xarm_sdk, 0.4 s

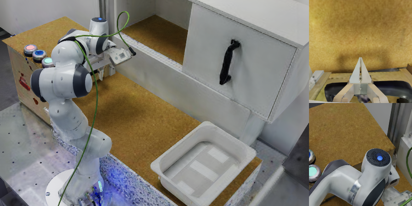R 340 273 153, 1 3 -100, -100 6 0, 0. Camera -614 -856 1267, 59 47 -66, 66 -75 6
arm.set_servo_cartesian([339.8, 273.5, 153.0, -179.7, 1.5, -93.6])
arm.set_gripper_position(0)

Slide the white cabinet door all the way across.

arm.set_servo_cartesian([350.2, 195.3, 190.0, -175.1, 6.4, -104.7])
